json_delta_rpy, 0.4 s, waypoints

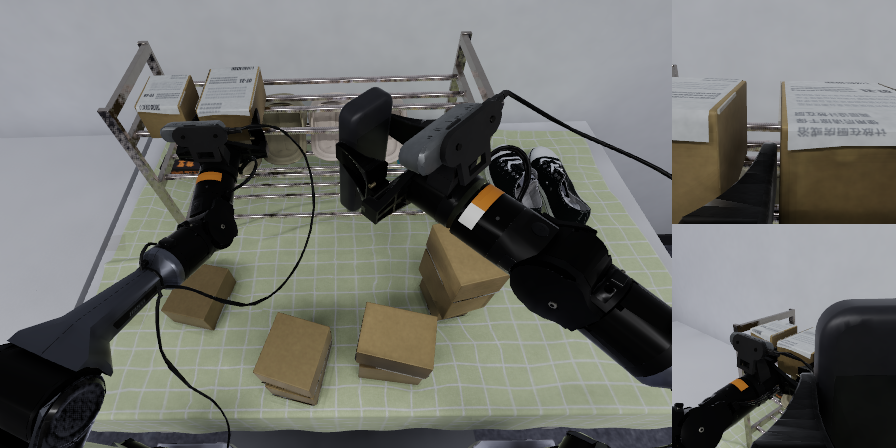R 297 -19 484, 73 69 1, 69 -73 0, 62. L 499 206 355, 99 1 10, 1 -100 1, 89. Camera -5 7 749, 58 3 -82, 0 -100 -3

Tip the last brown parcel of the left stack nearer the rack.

{"right": {"grip": 0.21}, "left": {"position": {"x": -58.8, "y": 2.0, "z": 1.5}, "rotation": {"roll": 1.6, "pitch": 6.7, "yaw": -2.3}, "grip": 0.90}}
